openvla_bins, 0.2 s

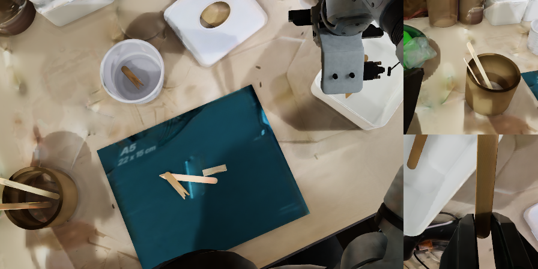R 171 -134 756, 6 7 100, -100 4 6, 9. L -275 198 676, -8 -93 35, 99 -12 -9, 82. Camera 856, -7 -11 -99

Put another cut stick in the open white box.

146 130 128 127 129 144 0 128 128 128 128 128 128 255
